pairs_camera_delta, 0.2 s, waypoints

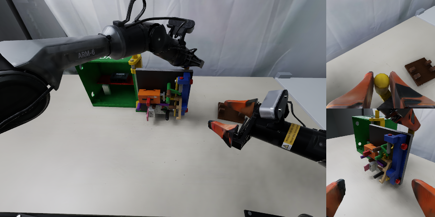R 162 14 396, -71 -31 64, 69 -50 52, 99. L 84 -165 510, 53 -3 85, 76 46 -46, 20. Camera 481, 0 -72 -70

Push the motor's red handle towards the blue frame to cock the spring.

R: position x=+2 y=+0 z=+1 rotation rx=-0.7 ry=+0.1 rz=+0.6 grip=+1 | L: position x=+0 y=+0 z=+0 rotation rx=+0.0 ry=+0.0 rz=+0.0 grip=-20
